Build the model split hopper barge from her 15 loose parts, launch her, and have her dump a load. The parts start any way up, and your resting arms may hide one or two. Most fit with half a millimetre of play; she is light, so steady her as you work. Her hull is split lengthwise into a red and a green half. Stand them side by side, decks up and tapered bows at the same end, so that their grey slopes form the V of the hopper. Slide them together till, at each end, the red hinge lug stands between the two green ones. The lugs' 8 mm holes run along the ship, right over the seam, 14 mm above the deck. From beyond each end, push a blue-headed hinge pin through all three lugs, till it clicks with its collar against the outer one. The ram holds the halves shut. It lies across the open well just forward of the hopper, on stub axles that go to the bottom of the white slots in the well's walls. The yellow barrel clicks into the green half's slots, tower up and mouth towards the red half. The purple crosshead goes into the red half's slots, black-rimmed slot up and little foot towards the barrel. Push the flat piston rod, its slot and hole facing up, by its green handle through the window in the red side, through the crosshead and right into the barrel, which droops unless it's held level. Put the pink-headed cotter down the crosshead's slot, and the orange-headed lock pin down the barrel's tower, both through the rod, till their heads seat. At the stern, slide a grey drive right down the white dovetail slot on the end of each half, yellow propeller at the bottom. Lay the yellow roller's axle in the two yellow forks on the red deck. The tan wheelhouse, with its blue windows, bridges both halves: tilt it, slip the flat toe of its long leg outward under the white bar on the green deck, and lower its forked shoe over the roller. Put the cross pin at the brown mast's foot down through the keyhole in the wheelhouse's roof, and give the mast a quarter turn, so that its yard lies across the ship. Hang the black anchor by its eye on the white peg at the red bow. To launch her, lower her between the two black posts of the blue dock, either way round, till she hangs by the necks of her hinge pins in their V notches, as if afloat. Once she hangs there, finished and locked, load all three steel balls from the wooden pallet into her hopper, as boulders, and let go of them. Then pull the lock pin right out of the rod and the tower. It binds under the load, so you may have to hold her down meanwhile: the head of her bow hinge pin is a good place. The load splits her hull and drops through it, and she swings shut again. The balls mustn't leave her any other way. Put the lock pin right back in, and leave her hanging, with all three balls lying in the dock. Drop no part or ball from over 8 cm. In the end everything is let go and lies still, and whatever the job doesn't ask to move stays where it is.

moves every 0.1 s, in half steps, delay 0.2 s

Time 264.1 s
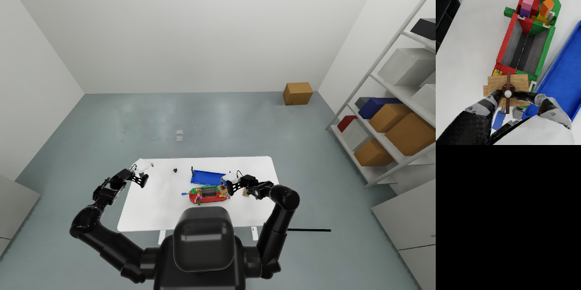C550 R511745368456588481458499591012e569652315 L392734389510598520538478590072e376668292

R496496502500518500493
R496496500500516500493
R494496498502508500493e504500498
R496498500
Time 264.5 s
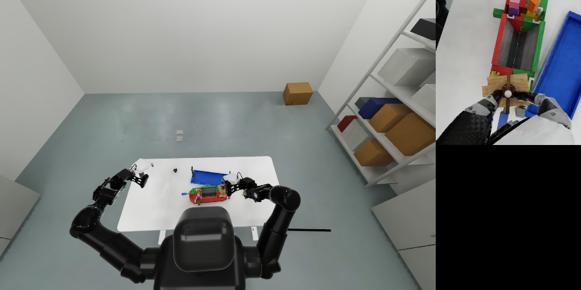C550 R511745368453587487471499596012e569651314 L392734389510598520538478590072e376668292

hold
hold
hold
hold
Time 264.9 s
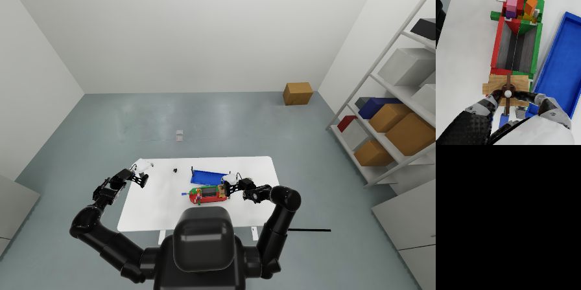C550 R510744368453588488473498596012e569651314 L392734389510598520538478590072e376668292

R500500502500504500493
R498500502500508500493
R494500500500510500493
R494500500500512500493
R494498500500512500493
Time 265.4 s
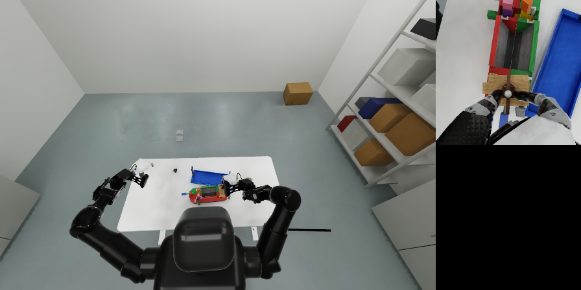C550 R511744368453588490477498597012e569651314 L392734389510598520538478590072e376668292

R492498500500512500493
R492498500500510500493
R492500500500510500493
R496500500
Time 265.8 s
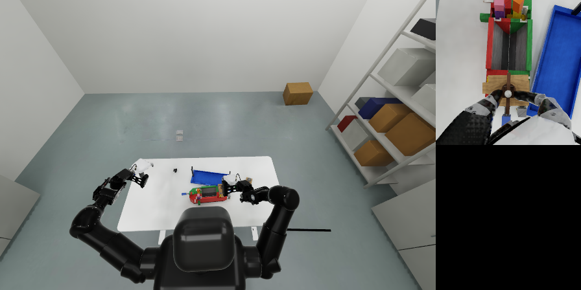C550 R510744369452588495486498599012e567650314 L392734389510598520538478590072e376668292

R496500498
hold
hold
hold
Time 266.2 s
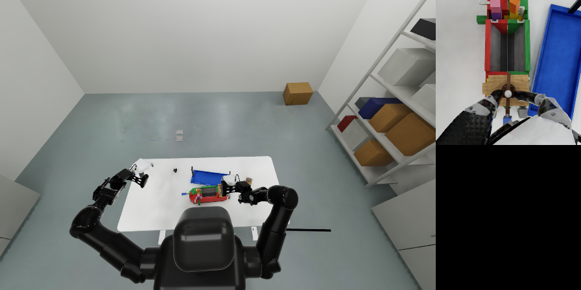C550 R509745369452587496489498599012e566650315 L392734389510598520538478590072e376668292

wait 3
R500500500500496500493
hold
R500500502500494498493
R500502500500494498493
R500504500500494500493
R500508500500494500493
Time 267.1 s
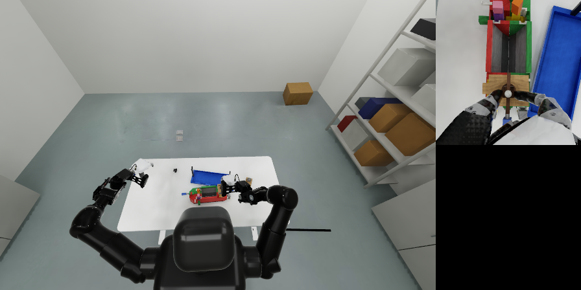C550 R509744368452588495486498599012e566650315 L392734389510598520538478590072e376668292

R502506500
R502504500
R500502498498490500493
R500502498498484500493
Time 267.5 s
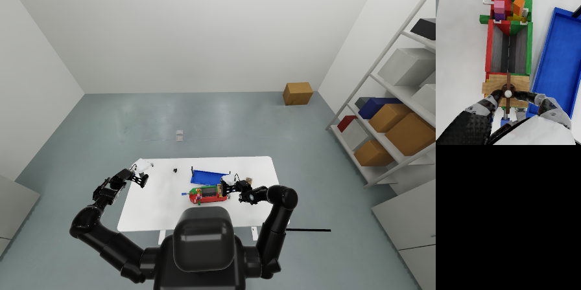C550 R508745369452588494484498599012e566651315 L392734389510598520538478590072e376668292

R504502502500478500493
R504502502500474500493
R506504502500474500493
R506504502500472500493e518518505
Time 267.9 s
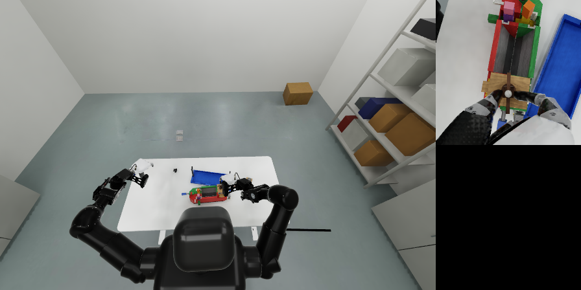C550 R508745368454588487471498596012e567651315 L392734389510598520538478590072e376668292

R506504500498476500493e516518505
R506504502498484500493
R504502500500492500493
hold
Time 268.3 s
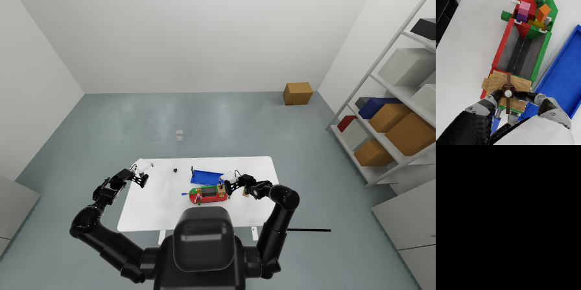C550 R508745368457588479454498589012e569654316 L392734389510598520538478590072e376668292

hold
hold
hold
hold
hold
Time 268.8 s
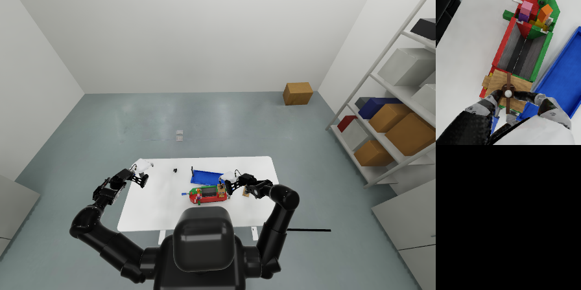C550 R509745369457588479452498588012e570655316 L392734389510598520538478590072e376668292

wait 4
R500500500498492500493
R500500500498484500493
R502500502500472500493
R500502500500464500493
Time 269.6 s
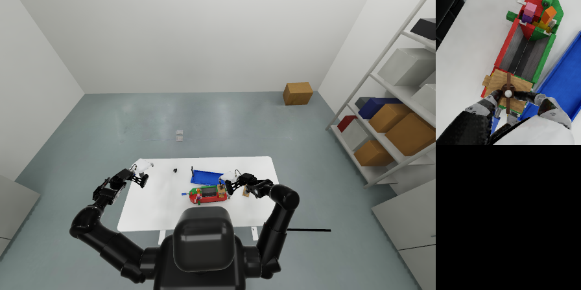C550 R509745368458587476448499586012e570655317 L392734389510598520538478590072e376668292

R502504504500472500493
R498504504500480500493
R498502502500490500493e508516504
Re510510501
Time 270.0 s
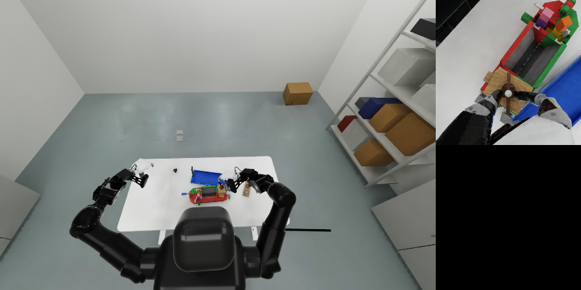C550 R509745368464587468432499573012e569659319 L392734389510598520538478590072e376668292

R504502502
hold
hold
hold
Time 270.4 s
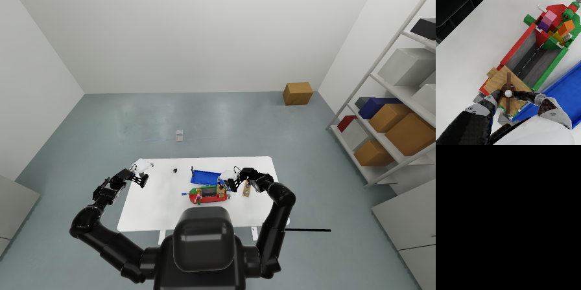C550 R509745368465587466429499571012e570660320 L392734389510598520538478590072e376668292

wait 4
R500500500500500500527
R500500500500500500527
R500500500500500500517
R500500500500500500505
hold
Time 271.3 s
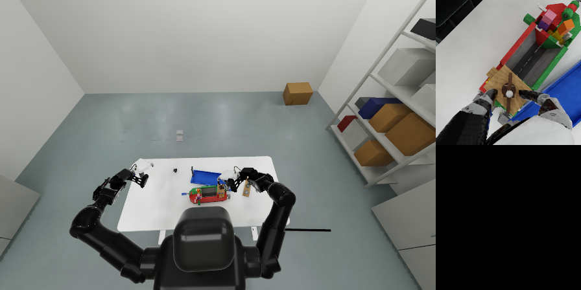C550 R509745368465587467429499571027e570660320 L392734389510598520538478590073e376668292

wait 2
R502488502
R506476504
R504460506509500489500
R504454508515500477500
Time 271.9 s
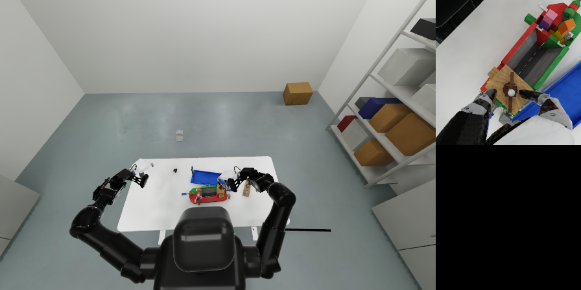C550 R509745368465587466430499571028e570660320 L392734389510598520538478590073e376668292

R492454502527498458500e472430466
R488464499534500440500e444424463
R478466493536498434500
R477470491538498430500
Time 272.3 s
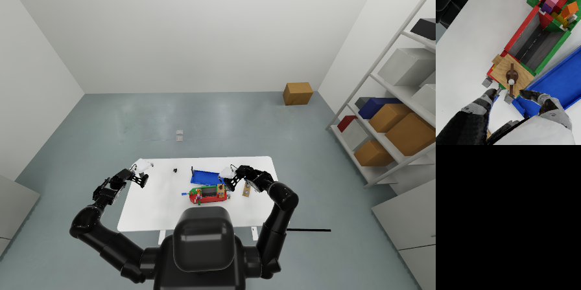C550 R511739370481595475432505573028e567651315 L392734389510598520538478590073e376668292

R473478486534496438500
R473486484529494446500
R485506491516496469500
R494524494505496488500e491516517
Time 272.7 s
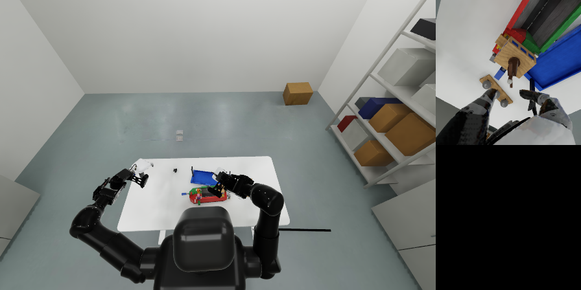C550 R508734369530595502439518577028e546639308 L392734389510598520538478590073e376668292

R502520498e517516521
R504512496
hold
hold
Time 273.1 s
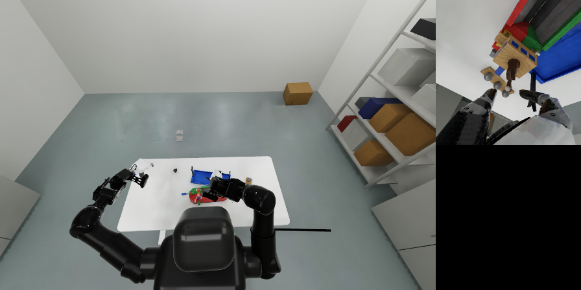C550 R507736368539592507440520577028e540640309 L392734389510598520538478590073e376668292

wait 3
R500512498
R502522498
R506534498
R508542500e514528529
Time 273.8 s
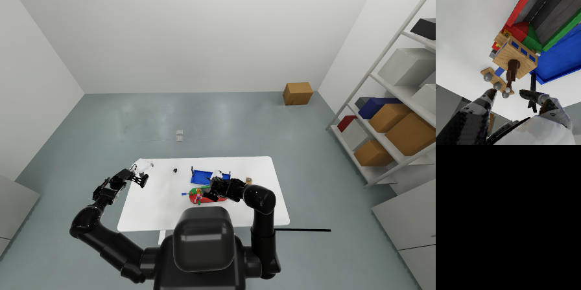C550 R507737368539592507440520577028e541640310 L392734389510598520538478590073e376668292

R506536498e516526527
R508528496
R506512498
R502504500
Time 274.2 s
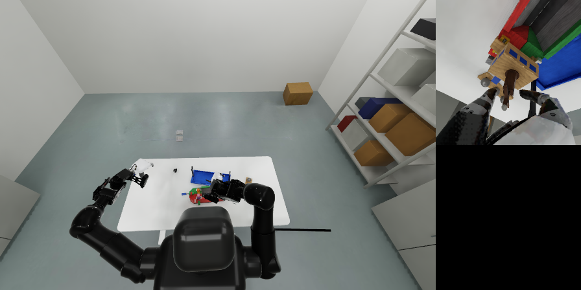C550 R508744368539592507439520577028e542645314 L392734389510598520538478590073e376668292

R500500502500500502469
R500500502500500502469
R502500500500500500493
R502500500500500500493
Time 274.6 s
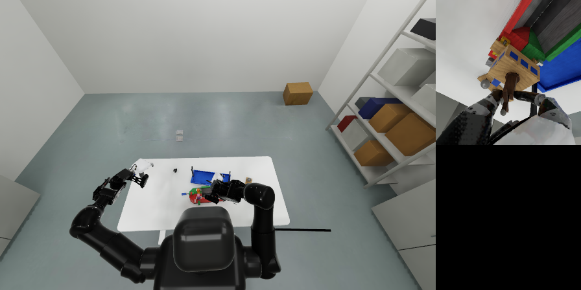C550 R508745368538592507439520577012e543646315 L392734389510598520538478590073e376668292

R500500500500500500493
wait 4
R500502502500492500493
R500504502500484500493
R502502500500472500493
R502502498500462500493
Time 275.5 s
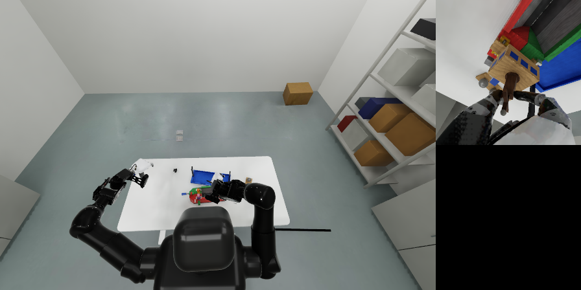C550 R508745368538592509436520574012e544645315 L392734389510598520538478590073e376668292

R504502496498458500492e548504503
R504502498498458502492e548506503
R504502498498458504492
R504502498498458500492
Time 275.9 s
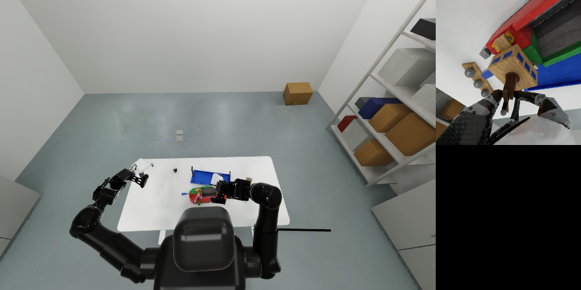C550 R508745369536591519420520556012e549645315 L392734389510598520538478590073e376668292

R504502498498458500492
R504502500498458500492
R504502500498458502492
R504502502500458502492e532520508
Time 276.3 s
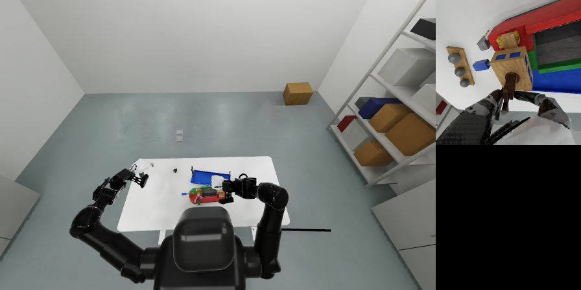C550 R509745368528592529406520527012e555646314 L392734389510598520538478590073e376668292

R504502502500470500492
R506504502498480500492
R502502500500490500492
hold
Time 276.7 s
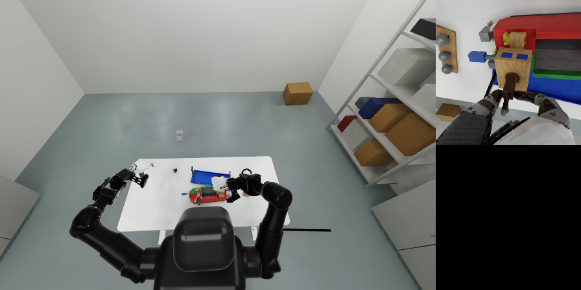C550 R509745369518592535402520498012e560649316 L392734389510598520538478590073e376668292

hold
hold
hold
R506500498
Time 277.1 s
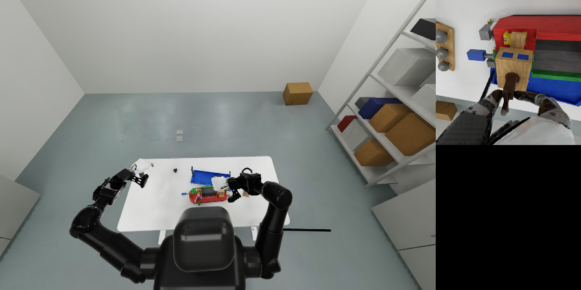C550 R509745369516592536402519495012e561649316 L392734389510598520538478590073e376668292

R508500498
R506500498
hold
hold
hold
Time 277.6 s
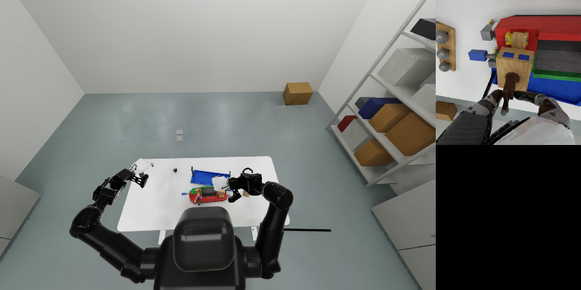C550 R510745369516592536402519495012e561649316 L392734389510598520538478590073e376668292

hold
R502500500498498500492
R504498500
R504498502500496500492
R504498502500494500492
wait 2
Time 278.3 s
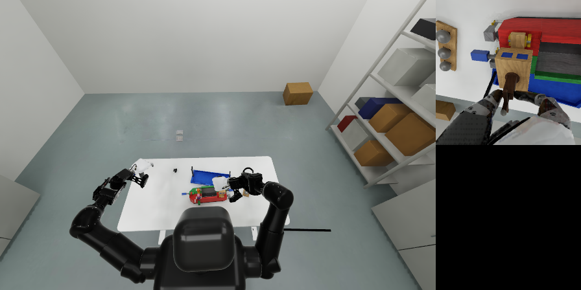C550 R511745368516592535402520493012e562649316 L392734389510598520538478590073e376668292

R496498502
R496498502
R496498502
R498498500
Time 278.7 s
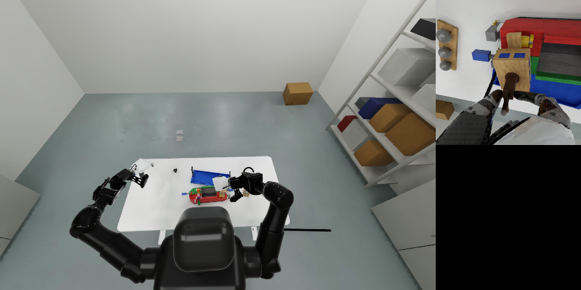C550 R511745368516592535402520492012e562649316 L392734389510598520538478590073e376668292

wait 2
R496498500
R496498500500504500492
R496500500
R496500500500504500492
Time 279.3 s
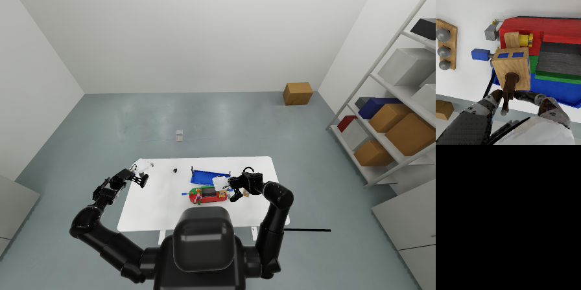C550 R511745369516592535402520492012e562649316 L392734389510598520538478590073e376668292

R494500500502506500492
R494498498
R496498498
hold
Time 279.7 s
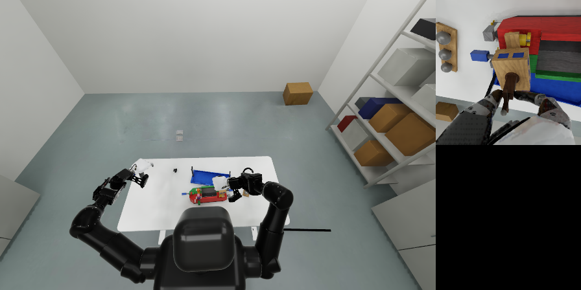C550 R511745369517592535402520496012e561649316 L392734389510598520538478590073e376668292

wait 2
R496500500500502500492
R494500502
R494500500
hold
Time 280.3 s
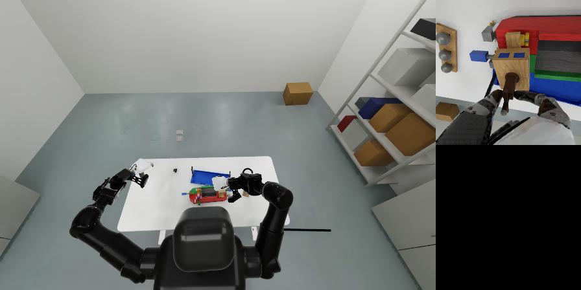C550 R510745368517592535402520497012e561649316 L392734389510598520538478590073e376668292

hold
hold
R500500500500502500527 L511508509502500504460
R500500500500502500527 L521516515504500508460
R498488498500500500517 L550536527511506517482
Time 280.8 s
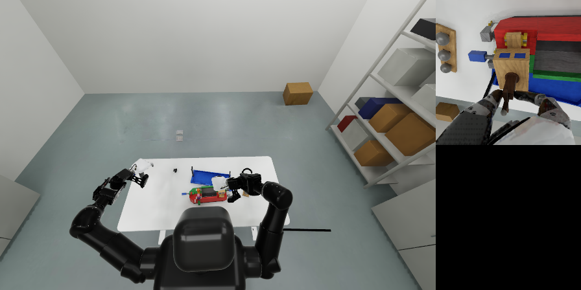C550 R509745368518592535402520497012e561649316 L392734389510598520538478590073e376668292

R498476496500500500505 L568550538521508523500
R510450497500506502500 L590566544533502514500
R524432499500512504500 L597574548544494505500
R561424514499526512505 L600586542539478490500
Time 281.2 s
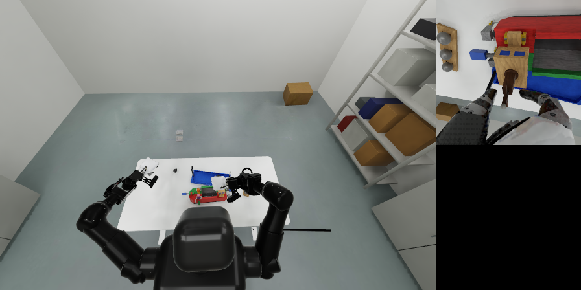C550 R509742368518592534402520498028e562647314 L400739397498594535541470586033e380672299

R595426526499540518505 L602590540533468478500
R620446533499552522500 L582578531521474481500
R626462532498558526500 L563570520509482487500
R632482530496564530500e593534448 L527554512502490494500
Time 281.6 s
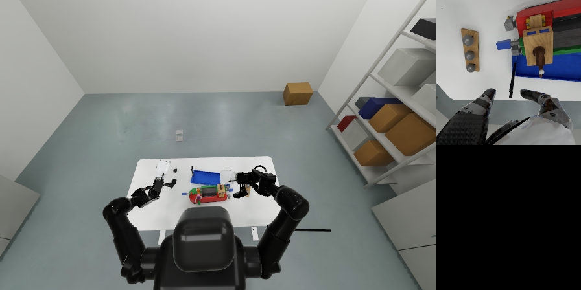C550 R523729370517594529402512518030e572643305 L417752408494580560524443579033e390688311

R630488532498566532500e587542449 L500562500496492496500e517568487
R636502530496566532500 L498536498e509538491
R639508528496564532500 L502516496
R637518528496560530500 L500508496
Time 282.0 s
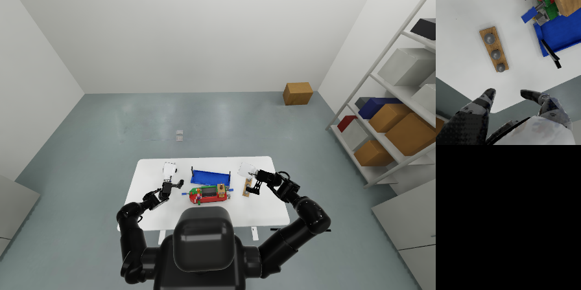C550 R548724377508597522418494558030e588648295 L422760411494578562516440578033e395705311

R635528526496558528500
R615542521497546522500 L502504498
R597552516499534516500 Le497518490
R570548508497522510500e513532509 Le497520488
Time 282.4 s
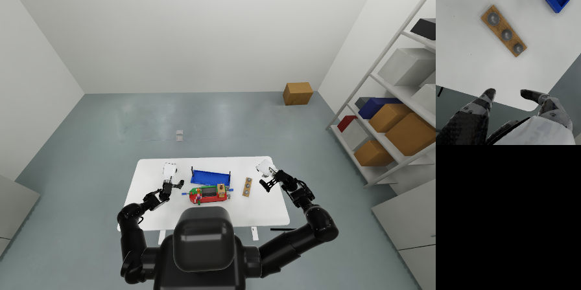C550 R573727383496598519450481585030e596655291 L423761410494579561516440578033e396706310

R548538503496514506500 L496506498
R526524498496506502500
R512512497 L500496502
R502504498 L502496502
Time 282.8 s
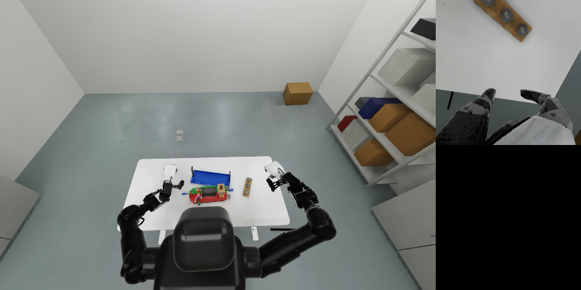C550 R585734386492598520464479591030e598660292 L422762410494579561516441579033e395708309

R502504498
R502504498
R502504498
hold
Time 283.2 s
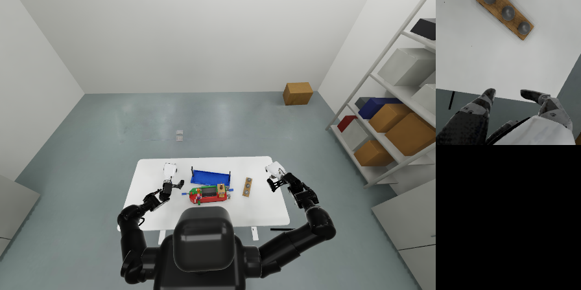C550 R585734386492598519464479591031e598660292 L423762410494579561516440578033e395709309

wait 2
L500510504
L498522506
L499532510
L499538512
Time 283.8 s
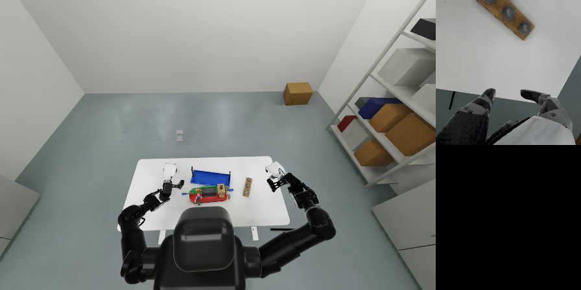C550 R585735386492598519464479591031e598660292 L422763411494579561516440579033e396710309

L502532508
L502524504e518526495
L502512502e508518492
L498508500
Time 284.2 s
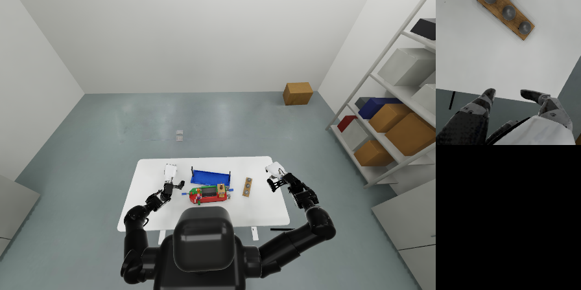C550 R585735386492598519464479591031e598660292 L422769413494579561516440578033e401714310

L498502500500500500467
L500498500500500500467
L500500500500500500485
L500498500500500500485
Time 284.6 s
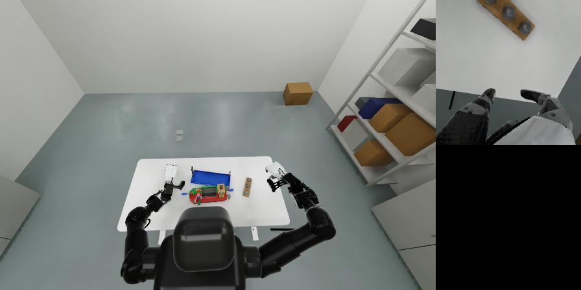C550 R585735386492598519464479591031e598660292 L422770413494579561516440579020e402716309

L498498500500500500485
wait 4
L500488500
L500476500
L504448492500508500490
L509428483500516500490
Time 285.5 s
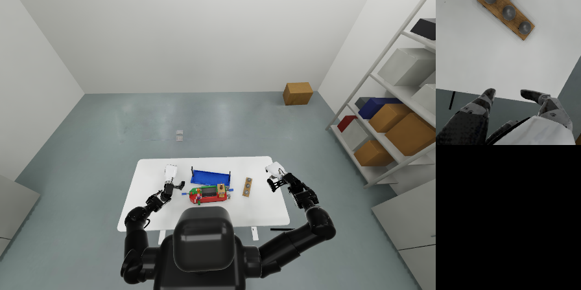C550 R585735386492598519464479591031e598660292 L423769413494579561517441579020e400714309

L514406465498530504490
L521398447496544506490
L528406430493554510490e421422447
L533424416489558513490e435426448
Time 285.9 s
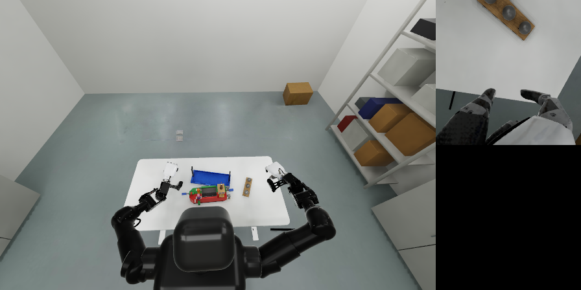C550 R585735386492598519464479591031e598660292 L427758408502580559527442577020e390706306

L544450404483560517490
L548464401481560521490
L554480397474556524490
L556488399472554524490
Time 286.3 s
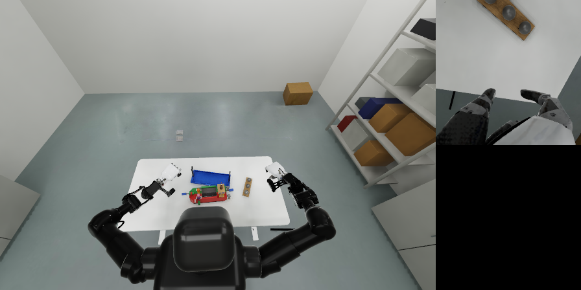C550 R585735386492598519464479591031e598660292 L438743387519588544566455560020e377690297

L560498399470550524490
L560506399468544524490
L564526404469536522490
L564546408471532520490
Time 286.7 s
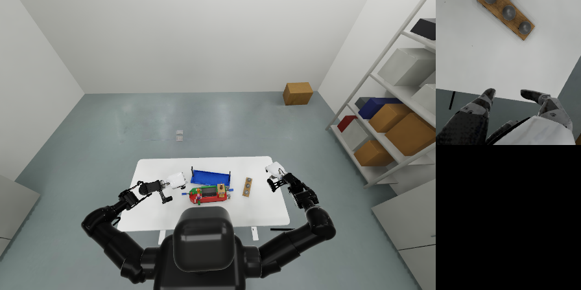C550 R585735386492598519464479591031e598660292 L448743365514598516590481538020e377682297

L553558423475524515490
L544560441481518511490
L528548460488510507490
L520536473492506504490
